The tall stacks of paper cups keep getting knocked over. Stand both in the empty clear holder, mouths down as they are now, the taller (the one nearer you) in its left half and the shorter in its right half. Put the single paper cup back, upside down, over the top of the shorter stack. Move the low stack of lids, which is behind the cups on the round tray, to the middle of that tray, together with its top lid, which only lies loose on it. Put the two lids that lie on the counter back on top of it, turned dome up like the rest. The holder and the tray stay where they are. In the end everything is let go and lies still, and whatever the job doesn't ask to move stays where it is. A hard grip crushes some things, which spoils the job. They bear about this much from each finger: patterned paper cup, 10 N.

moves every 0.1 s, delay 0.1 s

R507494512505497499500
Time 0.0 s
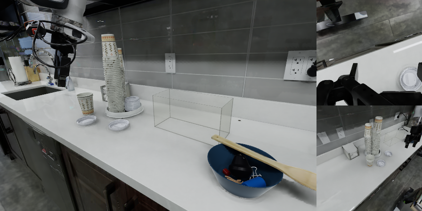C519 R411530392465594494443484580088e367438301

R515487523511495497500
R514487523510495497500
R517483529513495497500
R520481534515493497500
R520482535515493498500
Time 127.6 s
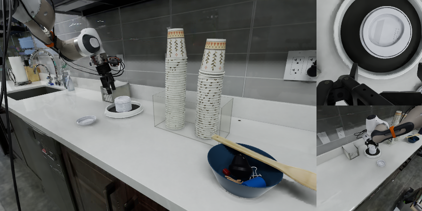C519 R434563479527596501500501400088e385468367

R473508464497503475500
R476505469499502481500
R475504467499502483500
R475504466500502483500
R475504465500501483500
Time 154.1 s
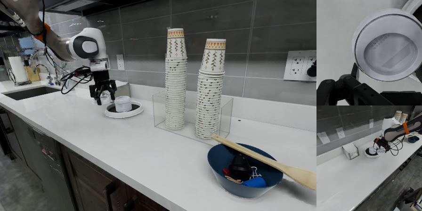C519 R435567448503600498554500584085e380454353

R529501548500518501500
R528504547500517500500
R525506544501515500500
R519509537500512500500
R514510532500509501500
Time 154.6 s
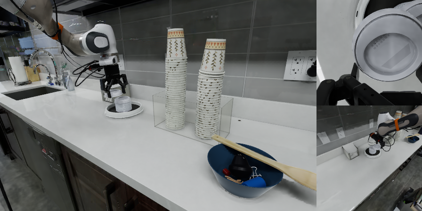C519 R446563461505600500570497571085e382462362

R511510528500508501500
R509510525500507502500
R507510522500506502500
R505511520500505502500
R504511518500504502500
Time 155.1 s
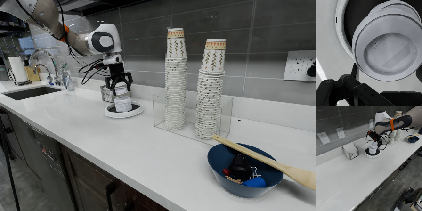C519 R451562467507600501577494564085e384468367

R503512517500504503500
R503512517500503503500
R502512516500503503500
R500513513500502503500
R498514511499501503500
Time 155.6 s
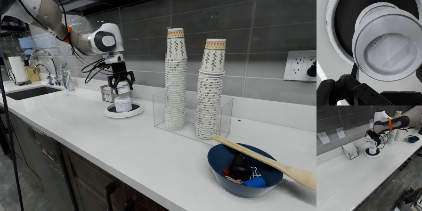C519 R453562470508600502579493560085e386470369

R496514509499500503500
R495513508499500503500
R495513508499500503500
R497511507
R499508506
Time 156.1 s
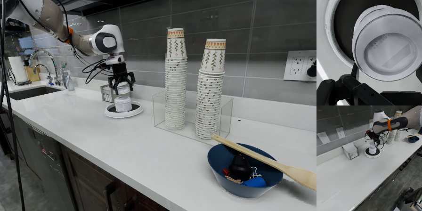C519 R453563471507600501580494559085e386472370

R500504504
R500500502
R499497501
R498497499
R498498499
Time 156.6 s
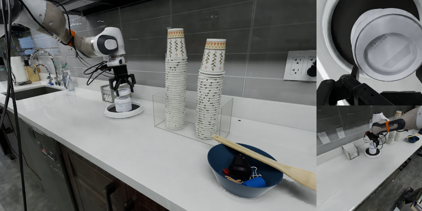C519 R453565473506600500580495559085e387475372

R498499498
R498499498
R498499498
R498499498
R498499498
R498499498
R499505498
R499510498
R499510497
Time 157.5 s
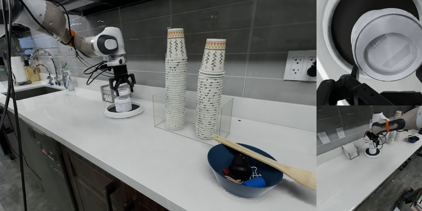C519 R453565473506600501580495560085e387475372

R500513498
R501513500
R502514501
R503515502
R504515503
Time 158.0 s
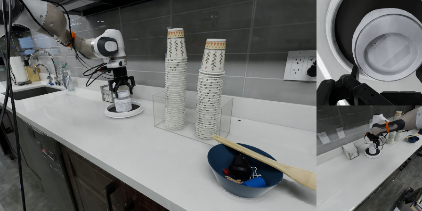C519 R452568472504600499580497560085e387475372

R504516504
R505515505
R505513505
R505510506
R506508505
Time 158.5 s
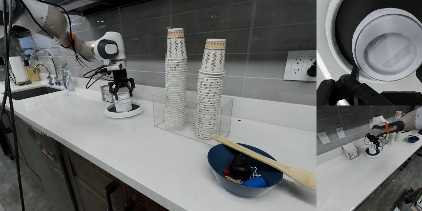C519 R451571471504600499580498560085e387476372

R506507505
R506507505
R504507504
R503505503
R502502502
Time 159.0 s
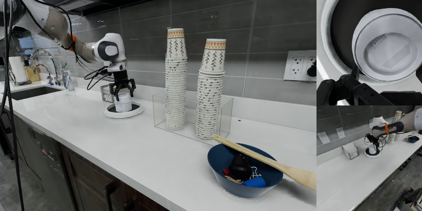C519 R452573472505600501580496560085e387476373

R501500501
hold
R500498500
R500498500
R500498500
R500498500
R500498500
R500498500
R500498500
R500498500
R500498500500500501504
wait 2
